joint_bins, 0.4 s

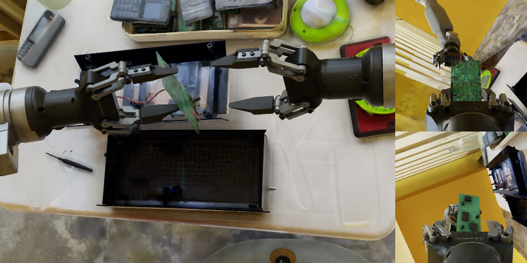R joints 16 32 -100 100 151 -41 -40, 353 -31 231, 2 100 -4, -35 -3 -94, 84. L joints 53 -16 17 -116 10 -32 12, 353 43 216, 19 -95 -27, -50 14 -85, 62. Camera 150 -194 853, 21 29 -93, 4 -96 -29

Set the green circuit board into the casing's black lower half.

196 151 50 129 141 128 116 213 130 164 128 101 84 167 156 55
